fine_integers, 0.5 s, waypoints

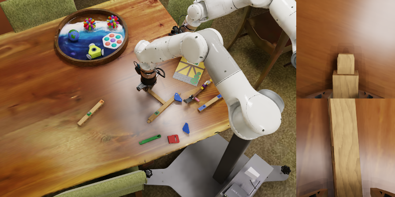R 598 -150 26, 28 20 -94, 95 -20 24, 33. L 498 154 21, 0 -1 -100, 0 -100 1, 18. Camera -33 693 1204, 36 -36 -86, -71 -70 0
59821,-15005,2556,23560,19662,5478,3326,49790,15396,2062,31340,75,15,1782

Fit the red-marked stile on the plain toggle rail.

60068,-14580,1549,23570,19706,5524,3324,49789,15395,2053,31338,76,15,0
